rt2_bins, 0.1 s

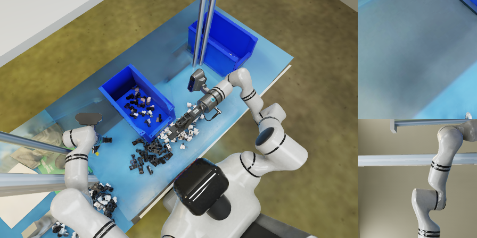R 233 -53 381, -1 99 14, 0 14 -99, 62. L 507 177 45, 22 -2 -98, -64 -76 -13, 33. Camera 122 27 907, 24 -22 -95, -68 -73 0

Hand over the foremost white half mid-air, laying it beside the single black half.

0 128 128 128 128 128 128 0 129 129 125 128 128 128 255
